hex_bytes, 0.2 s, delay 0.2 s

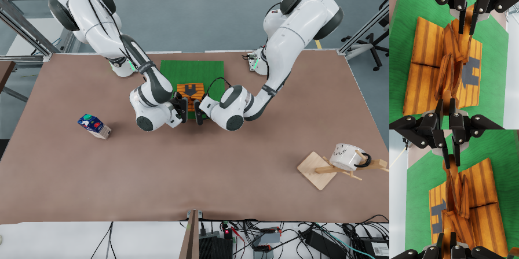R -85 750 453, 33 65 68, -4 73 -68, 11. L 31 759 443, -33 67 66, -13 -73 68, 11. Camera 932, -2 94 34, 100 2 0

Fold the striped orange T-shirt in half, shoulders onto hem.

80180380380480280EFFA7FF7FC8028017F2805FF6
